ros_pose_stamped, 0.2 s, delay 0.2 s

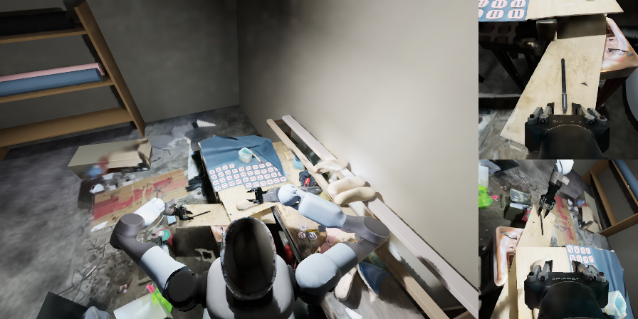R 483 -36 219, 43 62 -65, 79 8 60, 41. L 518 349 -60, 15 -55 -82, -97 -26 0, 37. Camera -120 16 1200, 68 -2 -74, -5 -100 -3
right_pose: {position: {x: 0.4829, y: -0.0358, z: 0.2192}, orientation: {x: -0.534, y: -0.736, z: -0.417, w: 0.011}}
right_gripper: {position: 0.0406}
left_pose: {position: {x: 0.5179, y: 0.3493, z: -0.0595}, orientation: {x: 0.758, y: -0.581, z: 0.235, w: 0.179}}
left_gripper: {position: 0.0374}

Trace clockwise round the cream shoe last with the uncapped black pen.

right_pose: {position: {x: 0.4829, y: -0.0359, z: 0.2190}, orientation: {x: -0.534, y: -0.736, z: -0.416, w: 0.012}}
right_gripper: {position: 0.0414}
left_pose: {position: {x: 0.5170, y: 0.3547, z: -0.0355}, orientation: {x: 0.757, y: -0.582, z: 0.236, w: 0.180}}
left_gripper: {position: 0.0377}
